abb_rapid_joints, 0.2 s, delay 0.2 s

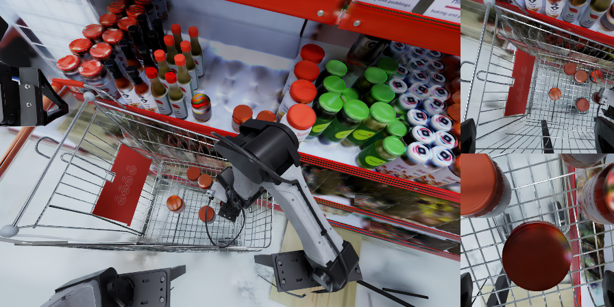R joints 35 148 44 26 -5 -27, 230 -50 -225, 12 18 -98, 89 -46 3, 91. L joints 11 76 99 -83 6 12, 275 265 319, 49 -1 -87, -5 -100 -1, 87. Camera 56 6 562, 44 -10 -89, -11 -99 5
T_ROB_R: MoveAbsJ [35.5,148.1,43.9,26.2,-4.7,-27.0], vmax, fine, tool0;
T_ROB_R: g_MoveTo 91.2;
T_ROB_L: MoveAbsJ [11.3,76.0,98.5,-83.4,6.3,12.4], vmax, fine, tool0;
T_ROB_L: g_MoveTo 87.0;

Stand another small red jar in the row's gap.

T_ROB_R: MoveAbsJ [36.1,151.0,45.3,26.7,-3.3,-26.1], vmax, fine, tool0;
T_ROB_R: g_MoveTo 91.9;
T_ROB_L: g_MoveTo 86.5;
